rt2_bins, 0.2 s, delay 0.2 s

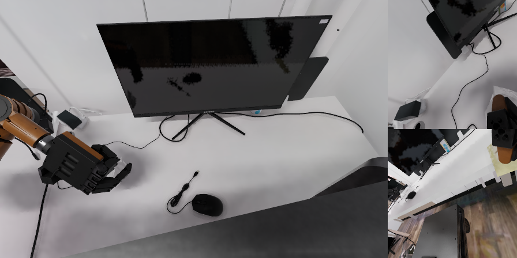R -26 -644 14, 82 31 -48, 41 27 87, 50, tips -93 -73 149, -103 -125 152, -79 -142 151, -37 -90 43, -19 -109 34. L 419 217 126, 66 -25 -71, -34 -94 2, 81, tips -93 67 154, -125 152 154, -100 170 150, -37 91 42, -19 109 35. Base. Head -12 55. Camera 96 -13 705, 56 -12 -82, -21 -98 0

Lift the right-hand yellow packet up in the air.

0 133 132 122 142 105 109 180 128 128 128 128 128 128 128 128 128 128 128 128 128 128 128 128 128 128 128 128 128 120 128 128 128 128 128 128 128 128 128 128 128 128 128 128 128 128 128 128 128 128
